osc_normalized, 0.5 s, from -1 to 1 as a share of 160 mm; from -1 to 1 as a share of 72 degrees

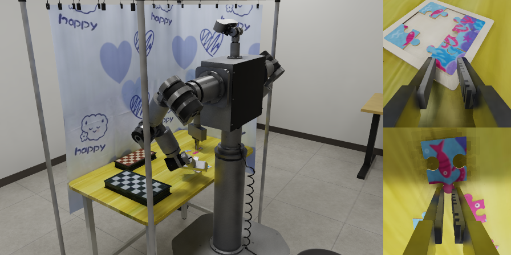R 402 -273 21, 1 1 -100, -94 33 -1, 7. L 227 -34 18, 26 -75 -61, -94 -33 0, 20. Camera -761 1381 901, 55 -76 -34, -81 -59 0

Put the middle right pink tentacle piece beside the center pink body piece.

[-0.010, -0.036, -0.016, -0.006, 0.007, -0.005, 0.62, 0.000, 0.000, 0.000, 0.000, 0.000, 0.000, 0.49]
